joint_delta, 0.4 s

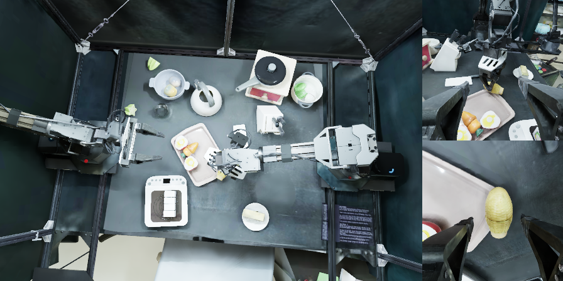R joints 5 24 1 1 64 123, -52 -18 55, -1 0 -100, -45 -89 1, 57. L joints -8 -52 79 -14 -22 5, -15 186 230, -5 -99 -9, -99 4 16, 62. Camera -159 23 1057, 20 1 -98, 7 -100 0

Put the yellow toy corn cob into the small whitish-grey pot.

R502520516500472497501
